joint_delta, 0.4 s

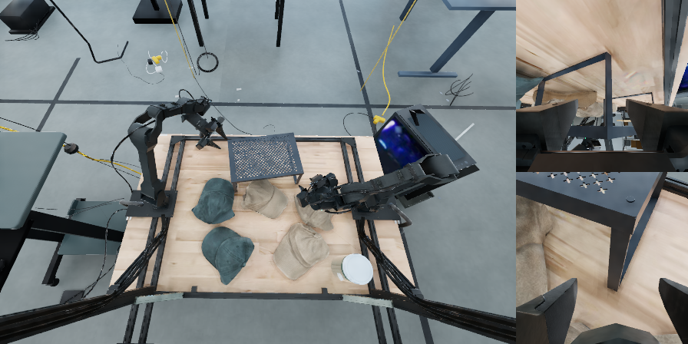R joints 11 73 30 -20 47 55, 75 -193 101, 65 44 -62, 56 -83 0, 58. L joints 66 121 83 -60 51 97, 284 198 96, -35 -70 -62, 89 -45 -1, 57. Camera -250 15 912, 42 1 -91, 2 -100 0

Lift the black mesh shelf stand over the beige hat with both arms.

R404561490653453383478 L440494455614505404479
